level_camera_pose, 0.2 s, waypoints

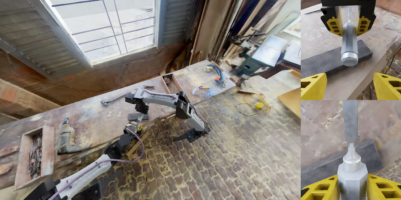R -61 651 262, 1 100 -1, 93 -2 -36, 29. L -103 630 149, 33 41 85, 93 1 -36, 56. Camera 724, 0 87 50, 100 0 0
R485663315501600499593498464029 L474658287533541585593501464056

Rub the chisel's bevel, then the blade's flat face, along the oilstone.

R485663315501600499593499464000 L475657289533539586593501464055
